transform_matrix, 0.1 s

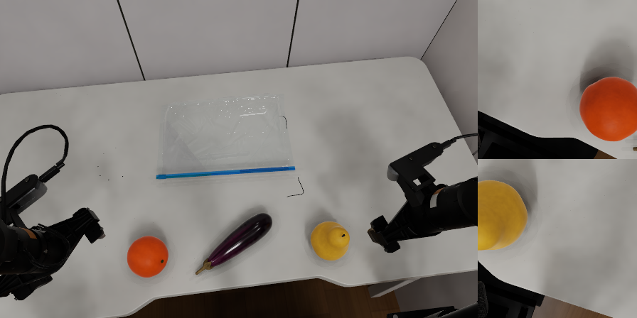R 180 -273 158, 21 6 -98, 34 -94 1, 99. L 189 285 168, 22 -7 -97, 53 -83 18, 99. Camera 4 30 751, 49 -6 -87, -12 -99 0
right matrix: 0.915 0.345 0.210 0.180 0.339 -0.939 0.065 -0.273 0.220 0.012 -0.975 0.158; gripper: 0.099
left matrix: 0.816 0.535 0.218 0.189 0.559 -0.826 -0.067 0.285 0.144 0.176 -0.974 0.168; gripper: 0.099

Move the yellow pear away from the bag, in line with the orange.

right matrix: 0.924 0.318 0.212 0.180 0.310 -0.948 0.070 -0.280 0.223 0.001 -0.975 0.165; gripper: 0.100
left matrix: 0.817 0.534 0.217 0.189 0.559 -0.827 -0.067 0.285 0.144 0.177 -0.974 0.168; gripper: 0.100
